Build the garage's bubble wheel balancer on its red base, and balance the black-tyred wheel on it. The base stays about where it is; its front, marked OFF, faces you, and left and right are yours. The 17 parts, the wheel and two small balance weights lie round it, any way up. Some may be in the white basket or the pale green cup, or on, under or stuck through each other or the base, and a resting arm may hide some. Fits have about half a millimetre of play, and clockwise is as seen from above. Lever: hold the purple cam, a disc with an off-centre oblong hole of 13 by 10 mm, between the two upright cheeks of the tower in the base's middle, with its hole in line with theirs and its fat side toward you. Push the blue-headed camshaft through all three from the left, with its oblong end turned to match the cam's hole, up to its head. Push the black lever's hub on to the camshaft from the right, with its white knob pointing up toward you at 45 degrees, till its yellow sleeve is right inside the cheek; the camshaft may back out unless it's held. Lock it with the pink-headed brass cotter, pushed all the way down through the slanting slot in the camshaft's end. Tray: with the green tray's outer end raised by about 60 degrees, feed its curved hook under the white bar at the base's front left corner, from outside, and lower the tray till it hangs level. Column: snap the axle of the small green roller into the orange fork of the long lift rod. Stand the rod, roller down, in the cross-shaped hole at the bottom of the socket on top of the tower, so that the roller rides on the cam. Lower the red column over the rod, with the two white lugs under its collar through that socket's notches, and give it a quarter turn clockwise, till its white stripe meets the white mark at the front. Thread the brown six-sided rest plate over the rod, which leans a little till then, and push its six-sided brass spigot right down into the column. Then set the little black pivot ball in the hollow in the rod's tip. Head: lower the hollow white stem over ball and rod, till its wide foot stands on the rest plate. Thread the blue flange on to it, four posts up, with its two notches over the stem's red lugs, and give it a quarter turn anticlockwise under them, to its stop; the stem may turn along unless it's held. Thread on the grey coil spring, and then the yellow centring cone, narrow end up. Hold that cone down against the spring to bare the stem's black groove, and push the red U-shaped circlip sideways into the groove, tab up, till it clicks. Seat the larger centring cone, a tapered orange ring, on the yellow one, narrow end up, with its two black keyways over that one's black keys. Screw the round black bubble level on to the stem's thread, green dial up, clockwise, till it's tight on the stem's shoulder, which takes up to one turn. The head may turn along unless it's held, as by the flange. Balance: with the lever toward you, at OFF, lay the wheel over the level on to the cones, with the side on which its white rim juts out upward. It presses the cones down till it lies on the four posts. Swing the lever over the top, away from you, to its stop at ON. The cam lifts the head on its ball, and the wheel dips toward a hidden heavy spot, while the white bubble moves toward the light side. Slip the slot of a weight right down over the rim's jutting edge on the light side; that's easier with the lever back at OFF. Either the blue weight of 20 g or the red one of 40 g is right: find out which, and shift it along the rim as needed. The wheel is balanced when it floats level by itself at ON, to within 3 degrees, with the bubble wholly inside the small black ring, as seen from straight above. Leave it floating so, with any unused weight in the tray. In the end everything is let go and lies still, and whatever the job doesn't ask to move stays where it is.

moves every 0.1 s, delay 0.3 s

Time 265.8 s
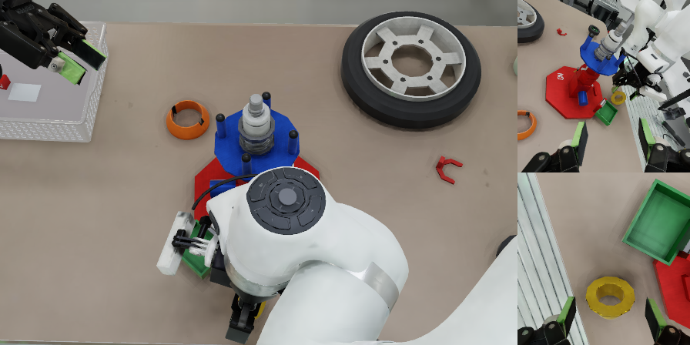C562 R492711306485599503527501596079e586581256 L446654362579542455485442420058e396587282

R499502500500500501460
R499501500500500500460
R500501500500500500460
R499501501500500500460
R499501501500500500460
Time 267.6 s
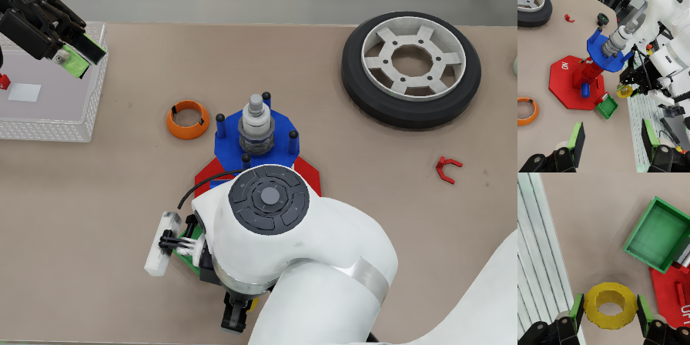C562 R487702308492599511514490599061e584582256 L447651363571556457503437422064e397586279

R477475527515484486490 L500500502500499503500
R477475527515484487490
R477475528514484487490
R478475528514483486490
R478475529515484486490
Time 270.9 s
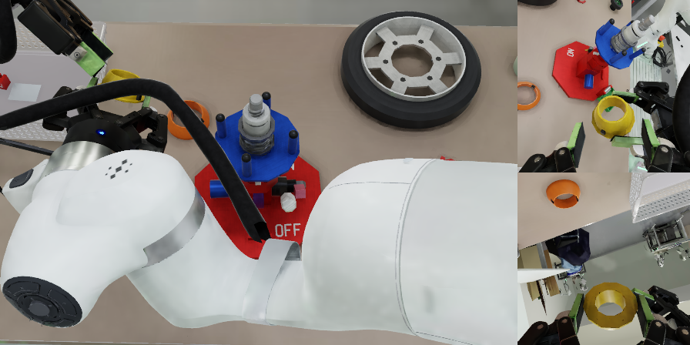C562 R453660360499543591406470514061e560592265 L451654362566562458510437423064e398585276

L505503498
L502500499
hold
L501500500500500499460
L501501500500500499460
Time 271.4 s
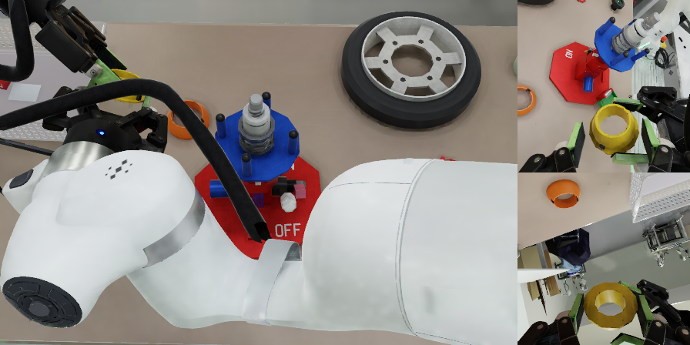C562 R453660360499543591406470514061e560592265 L454657360567562459510437423064e397584274

L501501500500500500460
L501500500500500500460
L500500500500500500460
L500500500500500500460
L500500500500500500460
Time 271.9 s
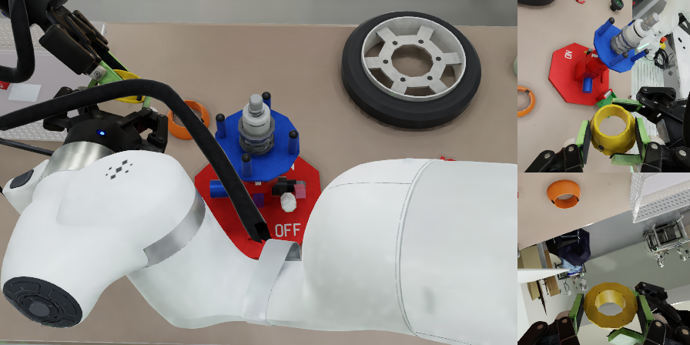C562 R453660360500543590406470514061e560592265 L454657360567562459510437423051e397584274

hold
R499500500500500500514
R500500500500500500511
R500500500500500500511
R500500500500500500507
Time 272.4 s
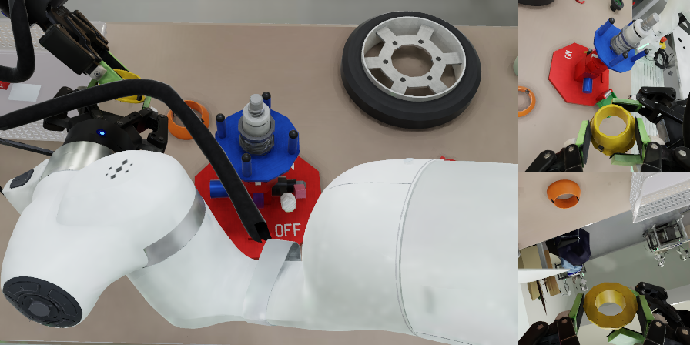C562 R453660360500543590406470514063e560592265 L454657360567562459510437423051e397584274

hold
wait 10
R500498494
R500495489
R502490477500502502460
R505487469499503503460
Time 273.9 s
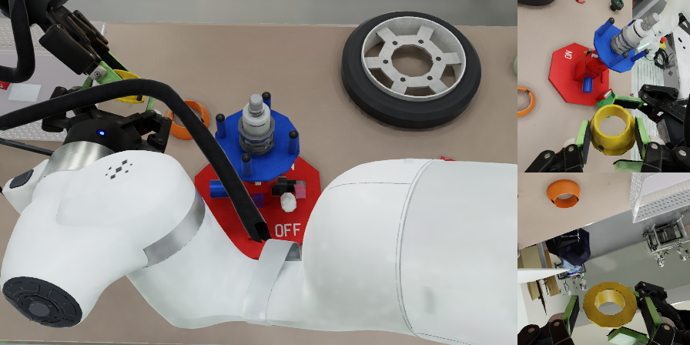C562 R452660360499543590406470514072e560591264 L454657360567562459510437423051e397584274

R512490467498508508460
R518494470497514514468
R522499475497517516477
R524500476497518518485
R528499479497519518493
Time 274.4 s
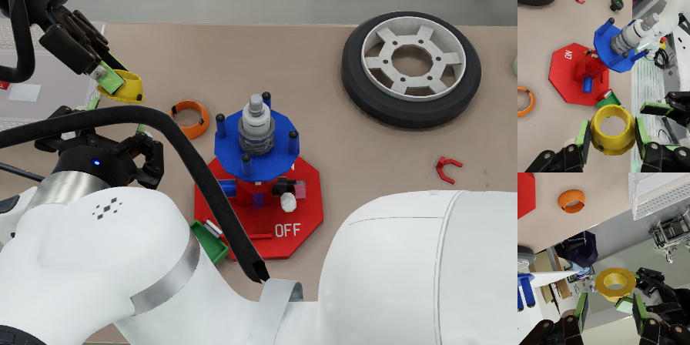C562 R457655344506546589415455529040e565588260 L454657360567562459510437423051e397584274

R530499482498520518500
R530499484499520518500
R530501486499520517500
R532500488500520517500
R533499490500520517500
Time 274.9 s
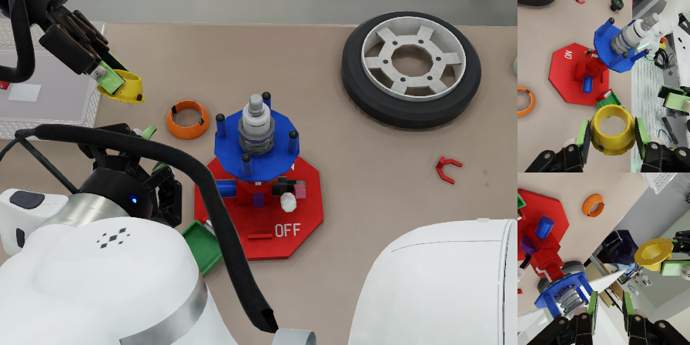C562 R470655336520553583447435554029e570586257 L454657360567562459510437423051e397584274

R533501493501520516500
R534502495501521516500
R533503496502521516500
R533503497503521516500
R533502498503522515500
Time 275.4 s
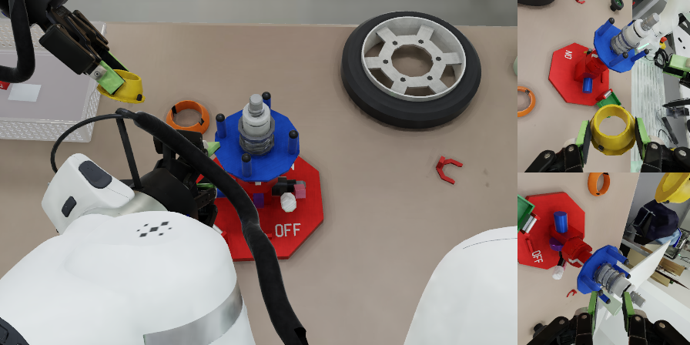C562 R488655331533560573494424565029e577583254 L454657360567562459510437423051e397584274

R532503499503522514500
R532504501504522514500
R533505502504522513500
R532506503504523513500
R530506504505523513500
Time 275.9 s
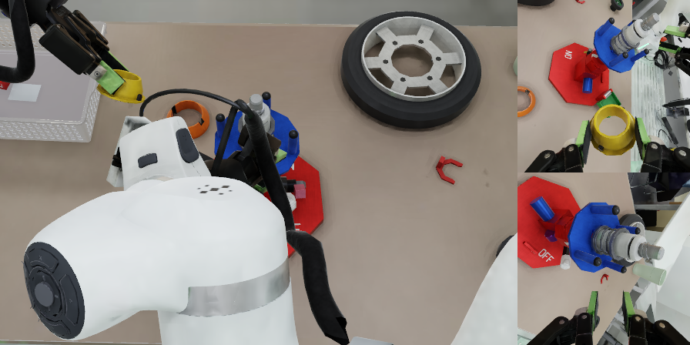C562 R505656331543566561542425552029e585581253 L454657360567562459510437423051e397584274

R530507504506523512500
R531507504506523511500
R530508506506523511500
R529509508506523511500
R528511509506523510500 L503492500503498500490
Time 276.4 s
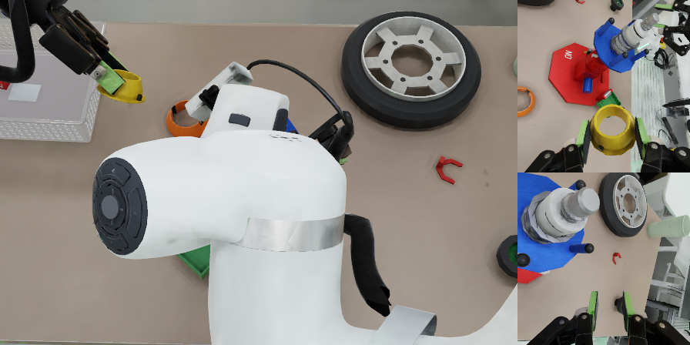C562 R523660334552572546576436513029e591580253 L454657360567562459510437423051e397584273

R527511509506524509500 L506484499507495499490
R526513510507524509500 L518469494514490497490
R525513511507524508500 L527462490519487496490
R524515512507524508500 L540466486522485496490
R523515512507524507500 L546475485522485496490
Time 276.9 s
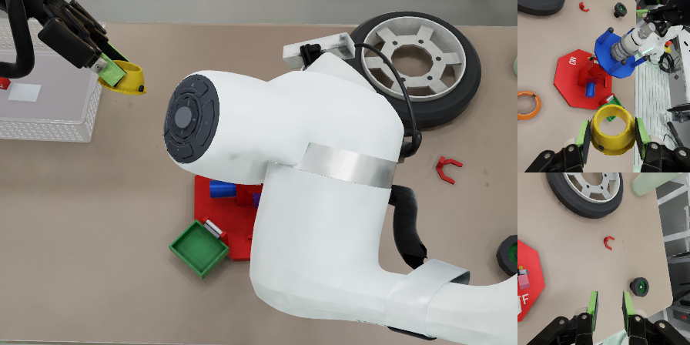C562 R537665338557576532582450473029e594580254 L457649360571564470514446417051e394583264

R522517513507524506500 L553490484522485496490
R520518514507525506500 L554496485522485496490
R518519516507525506500 L552507485522485496490
R517519516508525505500 L548513486521485496490
R515520516508525504500 L532515491515489497490
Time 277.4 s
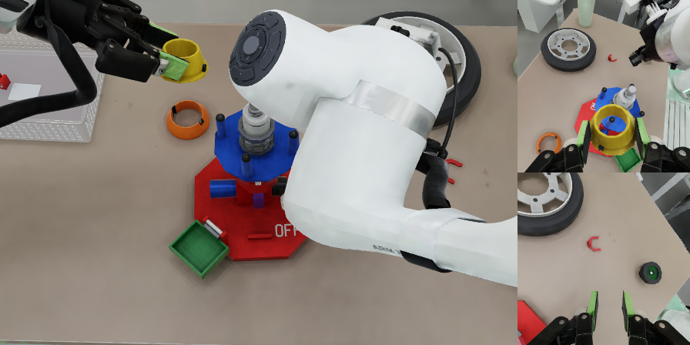C562 R550673345558580515565466431029e593580257 L481636353578560516534480408051e386582237

R514520516507525504500 L520511496510493498490
R513521518506525503500 L506504503505498499490
R511522518507525503500 L502502501
R508523517507525502500 L500499500
R508523517507525502500
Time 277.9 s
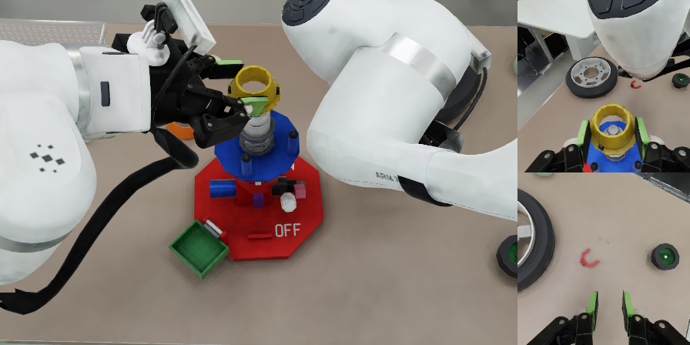C562 R560685354555583498521483404029e588583266 L497641348576550543549500413051e384583233

R506524518506526501500
R505525519506526501500
R503524518506525500500
R502522517506524500500
R500516512504517500500
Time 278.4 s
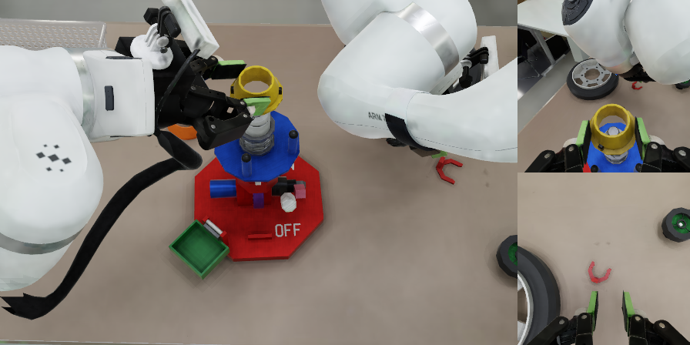C562 R565698363549586483473496404029e581587276 L497641348576549542549500413050e385583234

R500510508502510500500
R499503503501504500500
hold
hold
hold
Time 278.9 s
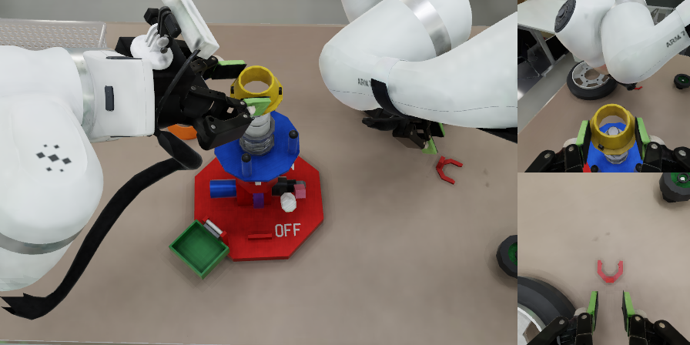C562 R566704367544587477452501412029e577591283 L497641348576549542549501413050e385583234

L499504500
L499508500
L500514500
L501514500
L500512500
L500509500
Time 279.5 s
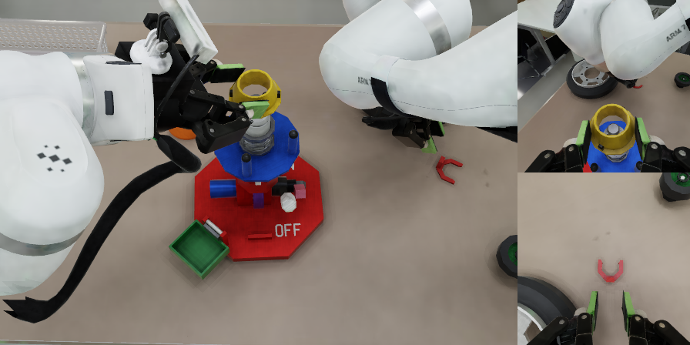C562 R566704367544587477452501412029e577591283 L496644348576549542549501413050e385583235

L500508500
L501507501
L500506501
L500506501
L500505500
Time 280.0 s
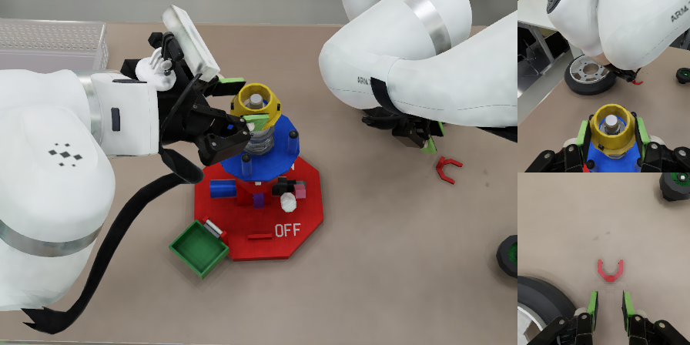C562 R565704367544587477452501412029e577591283 L496650348576550542549501413050e386582237

L501504500
L500502501
hold
hold
hold
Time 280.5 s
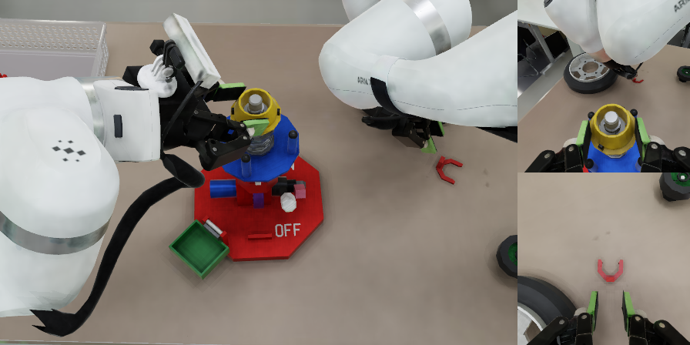C562 R565704367544587477452501412029e577591283 L496652348576549542549501413050e386582239

hold
L500503500
L500507500
L500513500
L500516500
L500513500
L500510501
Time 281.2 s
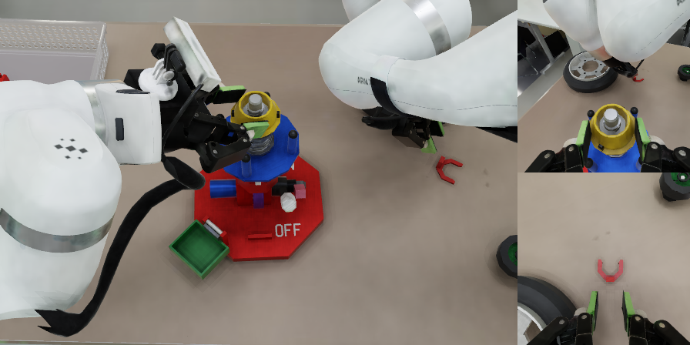C562 R565704367544587477452501412029e577591283 L496655348576550542549501413050e387582240

L500506501
L500507501
L500504501
L500502500
hold
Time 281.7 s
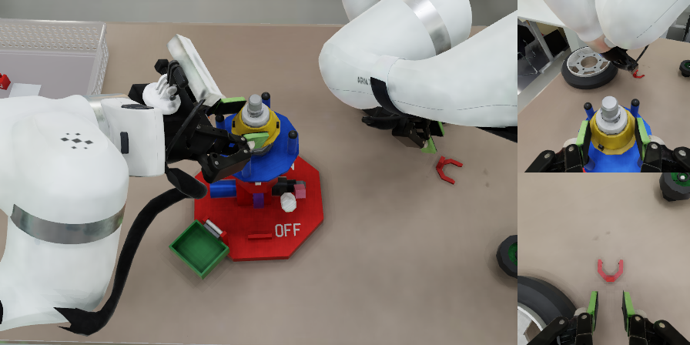C562 R565704367544587477452501412029e577591283 L496659348576549543549501413050e389581241

hold
R502504499
R505508498
R509516496
R511521494
R511520495
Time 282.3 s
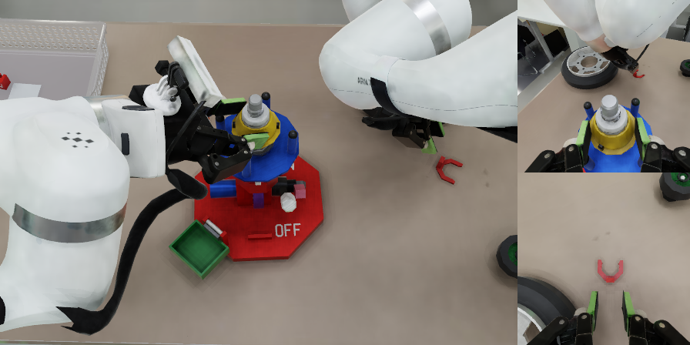C562 R567707367544586476452500412029e577591284 L496659348576549543549501413050e389581242

R509516496
R506509498
R504506499
R502503500501501500471
R501501500501501500471
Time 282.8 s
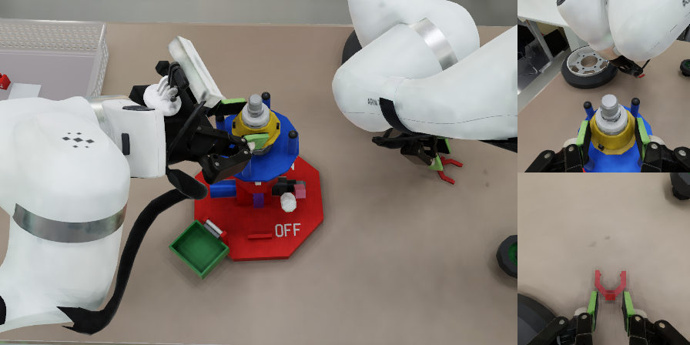C562 R571714364544587476452500412029e577592284 L496660348576549543549501413050e390581242

R501500500500500500473
R501500499500500500482
R501500499500500500488
R501500499500500500488
R500500499500500500488
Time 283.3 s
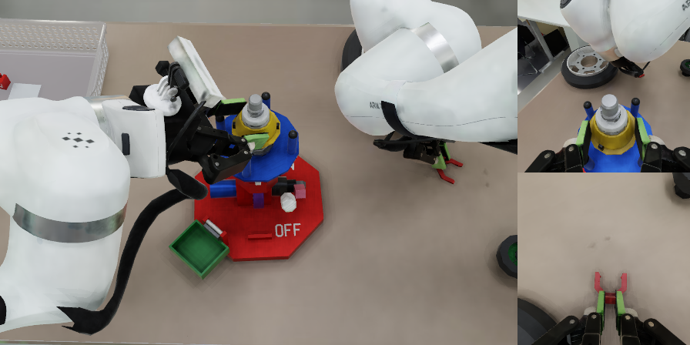C562 R571715364544587477452501412012e577592285 L496660348576549543549501413050e390581242

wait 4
R500495501
R500490501
R498479499499496502490
R496473498498492504490
R493474494496486508490
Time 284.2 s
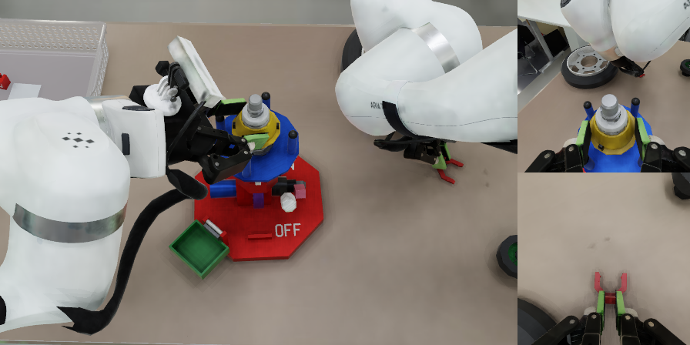C562 R571712364544587477453500412012e579590282 L496660348576549543549501413050e390581242

R490479492494481510490
R488483491493479512490
R487482492494477512490
R489482492495477512490
R489482491495477512490
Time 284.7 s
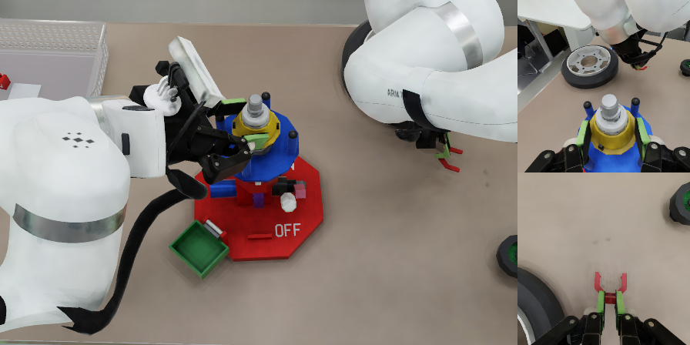C562 R566700362536592482485486402012e585585274 L496660348576549543549501413050e390581242

R488482491495476512490
R488482492496476512490
R487482491497476511490
R488482491498476511490
R486482491498476511490
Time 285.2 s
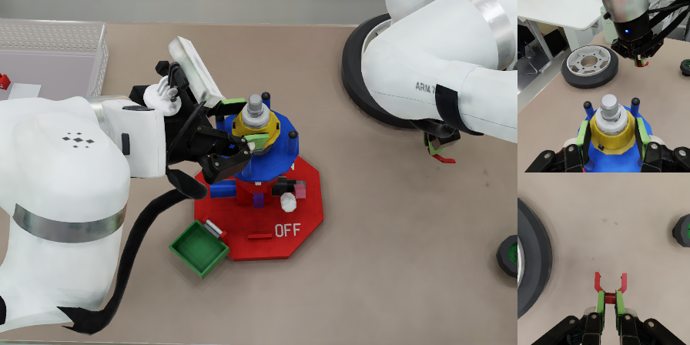C562 R560690357522597487533480408012e593582265 L496660348576549543549501413050e390581242

R486482491499476511490
R486483492500475510490
R486483492500475510490
R486483492500475510490
R486482493501475510490
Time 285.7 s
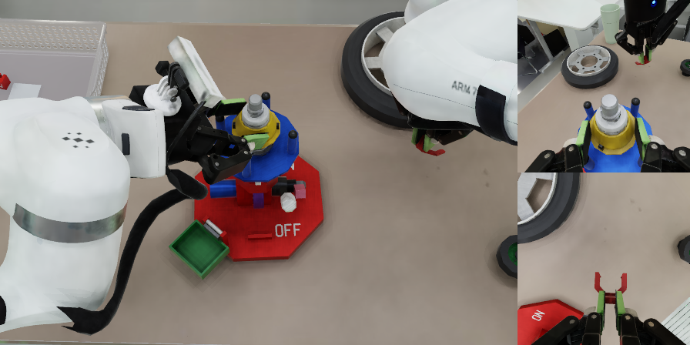C562 R553681354510599493571488430012e600580257 L496660348576549543549501413050e390581242

R485483493502475509490
R484483493503475509490
R484484494503475509490
R484484493504475509490
R483484494505475509490
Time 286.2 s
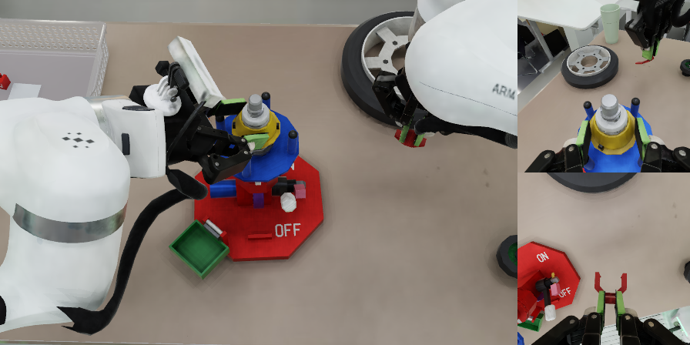C562 R545671350496600498596503472012e607580250 L496660348576549543549501413050e390581242

R482484494505475508490
R482485495505476508490
R481485496506476508490
R481485496507475507490
R481486495508475507490
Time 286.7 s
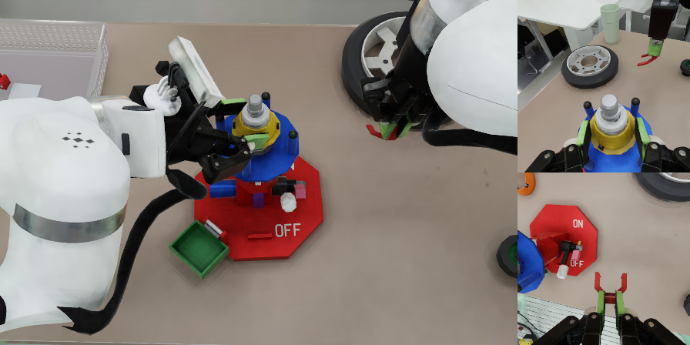C562 R537662347482598502596518520012e614581246 L496660348576549543549501413050e390581242

R479487496508476507490
R479488497509476507490
R479488498510476506490
R478489499510476506490
R477490500510476506490e501500505
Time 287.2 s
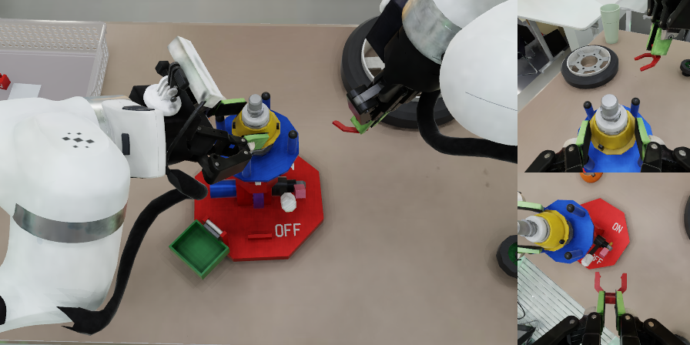C562 R525654345467594507571520568012e619582246 L496660348576549543549501413050e390581242

R476491501510477506490e500500506
R476493502511477506490
R476495502512478505490
R482503503509484504490
R487511502506489503490
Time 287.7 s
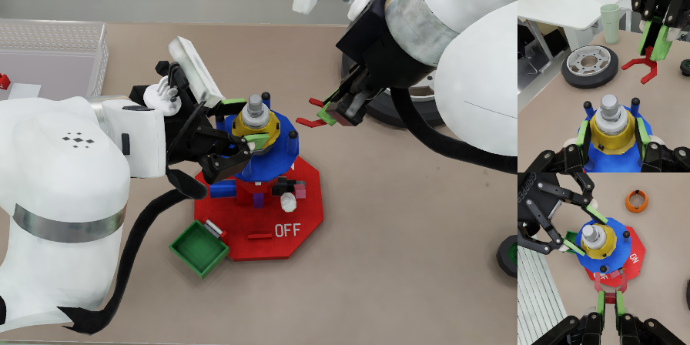C562 R513648344455589509532507594012e621582249 L496660348576549543549501413050e390581242

R493513502503494502490
R497511502
R499505501
R499501501
hold
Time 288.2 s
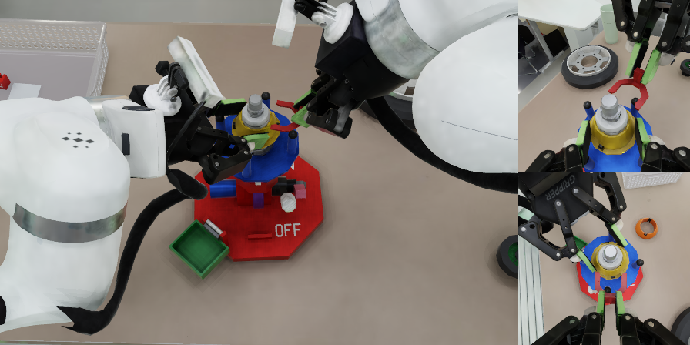C562 R509653345451587510519500598012e621582251 L496660348576549543549501413050e390581242

hold
hold
hold
hold
hold
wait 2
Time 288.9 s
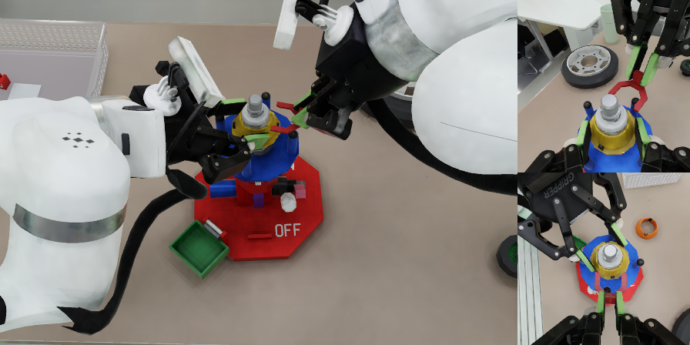C562 R509653345451586509518500598012e620582252 L496660348576549543549501413050e390581242

hold
R498501500499499499490
R497502499
R494501501
R493501501
R495500501
R495500501
R495500502
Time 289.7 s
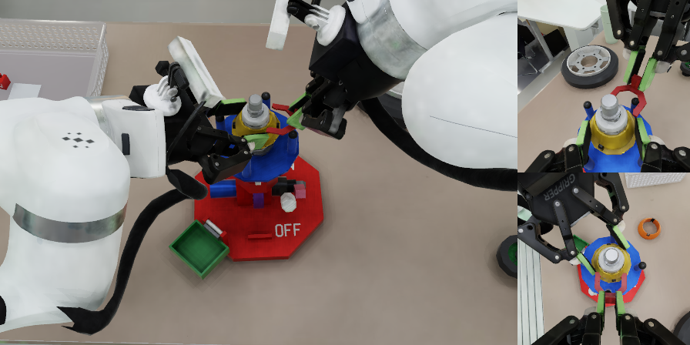C562 R507653345451587508517501598012e618582253 L496660348576549543549501413050e390581242

R493500502
R494501502
R496499501
R496500501
R496500501
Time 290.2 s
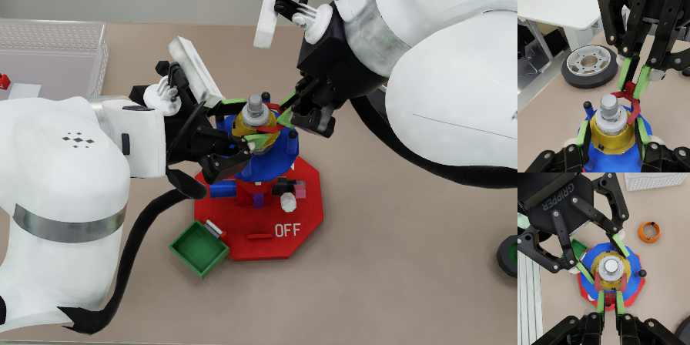C562 R504653346451587508517501598012e616582254 L496660348576549543549501413050e390581242

hold
hold
hold
R499500500
R498500500
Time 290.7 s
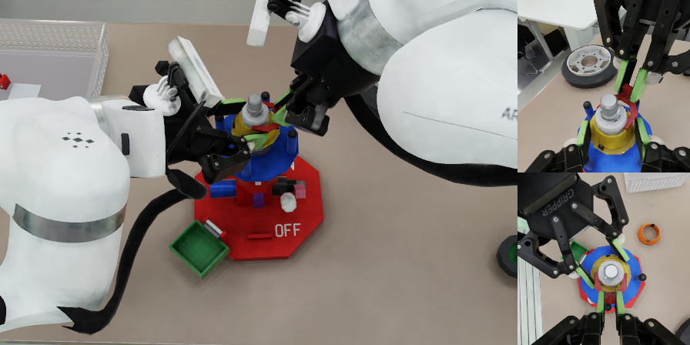C562 R503653346451587508518501598012e615581255 L496660348576549543549501413050e390581241

R495500501
R493500502
R492499502
R492499502
R494499502
R495499502500499500490
R496499501
R496499501
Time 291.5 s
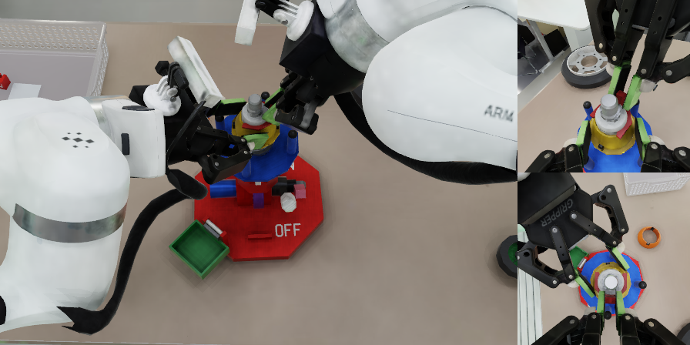C562 R500653347452587508517501598012e613581255 L496660348576549543549501413050e390581241

R496499501
R496499501
R496499501
R496499501
R496499501
R496499501
R496499501
R496499501
R496499501
R496499501
R496499501
R496499501500500501514 L501500499499500500514
R496499501500500501514 L501500499499500500514
R496499501500500500514 L501500499500500500514
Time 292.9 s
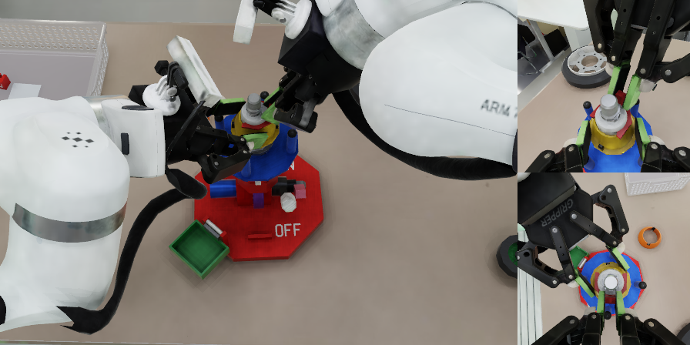C562 R500653347452587507517501599012e612581256 L496660348576549543549501413050e390581242

R498501500500500500507 L497501502500499500509
L496500504
L498499503
hold
hold
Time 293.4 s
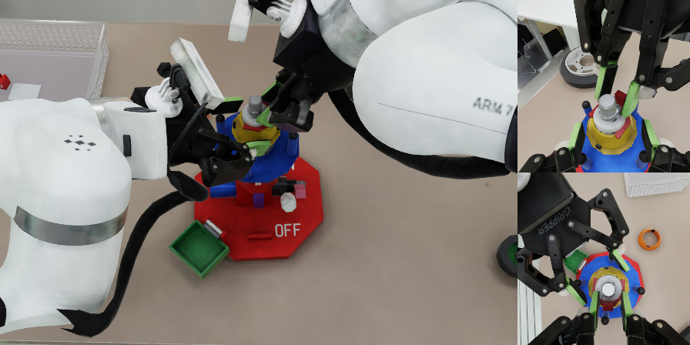C562 R499653347451587507517501599026e611581256 L496660348576550542549500413064e389581242

hold
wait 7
R502496500 L496498497
R505492500 L492495495
R513484499 L479491489500501501518
R519480498 L470490485500503502518
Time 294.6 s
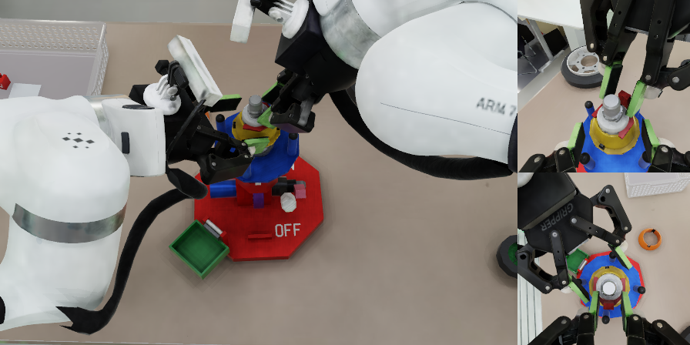C562 R499652347451587507517501599026e614581255 L495659348576550542549500413064e386582239

R532484498 L460504488499508507516
R541492498 L455517495499512511507
R549499499 L459533513497514515500
R551500499 L467537525496514516500
R550501499 L480543537495513520500
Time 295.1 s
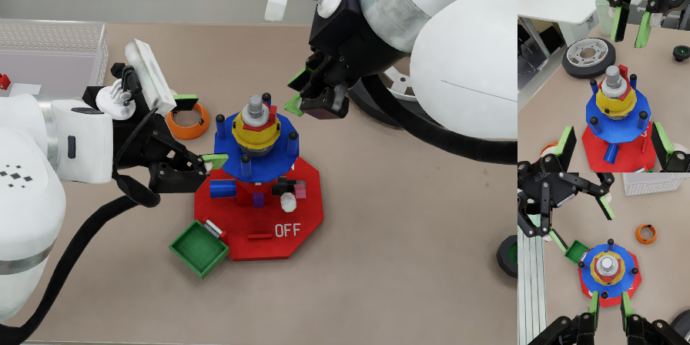C562 R512645347451587507517501599026e622583251 L479661344574557535539505408082e381584235

R548501499 L487542543495512522500
R533501499 L495538544494510523500
R521501500 L496537544493508524500
R507502500 L498536544494506525500
R503502501 L500534543495505525500
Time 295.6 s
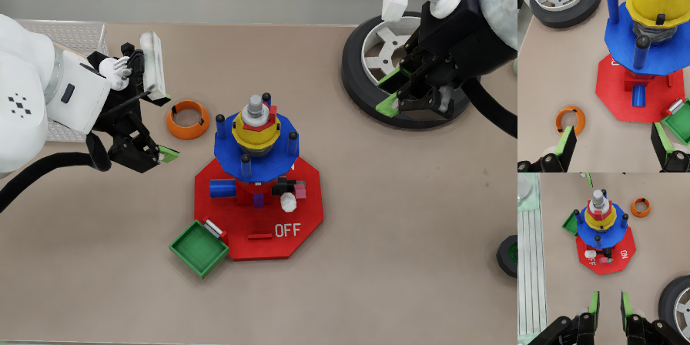C562 R536645346450586507517501599026e635588243 L467683361554584513515506401082e394582253

R501501500 L501531539495504525500
L500528538496503525500
L500518528498502518500
L502511518499501511500
L500502506499501504500
